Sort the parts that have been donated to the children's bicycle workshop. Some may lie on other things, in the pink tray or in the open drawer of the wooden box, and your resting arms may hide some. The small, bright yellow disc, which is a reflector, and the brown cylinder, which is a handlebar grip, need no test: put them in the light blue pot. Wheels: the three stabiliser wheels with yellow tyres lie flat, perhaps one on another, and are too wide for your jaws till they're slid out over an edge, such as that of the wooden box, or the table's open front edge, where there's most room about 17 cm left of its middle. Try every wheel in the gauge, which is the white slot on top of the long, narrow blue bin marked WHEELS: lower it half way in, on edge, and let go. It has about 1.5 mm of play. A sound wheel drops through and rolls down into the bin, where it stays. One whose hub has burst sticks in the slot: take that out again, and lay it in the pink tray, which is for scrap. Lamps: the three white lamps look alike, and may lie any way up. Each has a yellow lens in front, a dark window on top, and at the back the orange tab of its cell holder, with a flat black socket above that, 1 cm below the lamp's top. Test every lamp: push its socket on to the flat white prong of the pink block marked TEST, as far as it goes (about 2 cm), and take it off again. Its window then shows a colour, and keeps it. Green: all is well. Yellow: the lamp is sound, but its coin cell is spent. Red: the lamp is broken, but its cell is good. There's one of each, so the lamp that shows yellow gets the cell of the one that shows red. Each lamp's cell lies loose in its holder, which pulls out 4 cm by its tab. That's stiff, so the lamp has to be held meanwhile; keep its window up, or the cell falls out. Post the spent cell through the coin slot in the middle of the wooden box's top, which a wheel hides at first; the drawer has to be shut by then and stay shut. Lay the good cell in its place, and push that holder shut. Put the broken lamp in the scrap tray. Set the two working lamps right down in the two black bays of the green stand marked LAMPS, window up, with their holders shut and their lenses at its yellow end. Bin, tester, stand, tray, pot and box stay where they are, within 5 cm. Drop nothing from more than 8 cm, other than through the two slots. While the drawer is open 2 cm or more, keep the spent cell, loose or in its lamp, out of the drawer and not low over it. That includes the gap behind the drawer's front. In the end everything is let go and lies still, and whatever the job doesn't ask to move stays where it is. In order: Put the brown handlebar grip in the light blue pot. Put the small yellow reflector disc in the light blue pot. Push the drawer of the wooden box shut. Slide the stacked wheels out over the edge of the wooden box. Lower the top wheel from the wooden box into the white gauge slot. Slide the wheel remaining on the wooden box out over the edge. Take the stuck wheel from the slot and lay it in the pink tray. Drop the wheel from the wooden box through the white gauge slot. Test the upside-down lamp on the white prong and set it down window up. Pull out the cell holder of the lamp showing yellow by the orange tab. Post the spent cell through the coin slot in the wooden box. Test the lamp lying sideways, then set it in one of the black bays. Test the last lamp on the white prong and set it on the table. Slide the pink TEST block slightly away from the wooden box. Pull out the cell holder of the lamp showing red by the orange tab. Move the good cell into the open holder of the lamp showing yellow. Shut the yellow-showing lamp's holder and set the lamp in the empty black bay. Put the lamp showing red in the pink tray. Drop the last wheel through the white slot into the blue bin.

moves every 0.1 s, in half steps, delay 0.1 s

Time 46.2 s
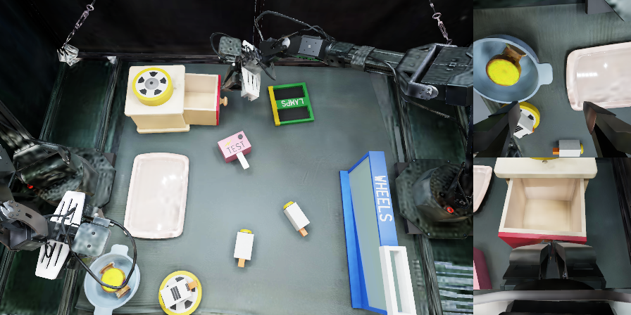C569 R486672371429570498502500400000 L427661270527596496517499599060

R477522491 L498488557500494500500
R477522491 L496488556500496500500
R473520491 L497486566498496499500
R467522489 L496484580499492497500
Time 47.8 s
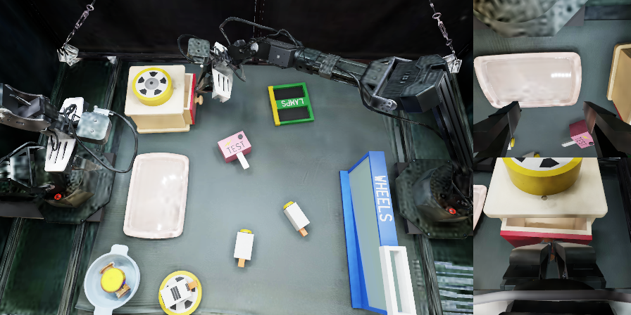C569 R469673370429570498502499400000 L424653316529596501508496600060

R488518493 L504480554498490496500
R492518490 L504480554498492496500
R495518492 L506476562498498496500
R498518492 L502476581498492496500
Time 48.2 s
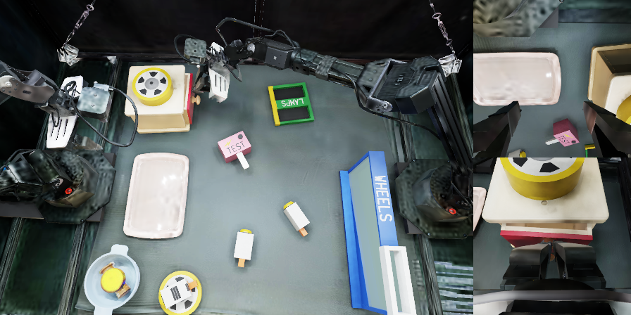C569 R467673370429570498502499400000 L423650327530596502504497600060

R498516492 L504480559498492496500
R498516492 L505478557498494496500
R498516492 L506476567
R498516492 L504476582500494496500
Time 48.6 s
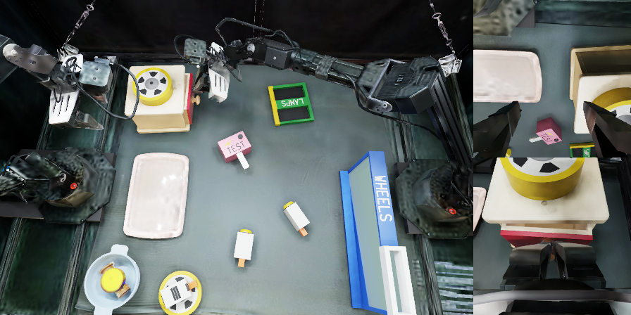C569 R467673370429570498502499400000 L423648338529596502501498600060

R498516492 L504480559500494496500
R499514495 L504480559500496496500
R499510497 L505478561501498494500
R500506500 L503478565501496494500
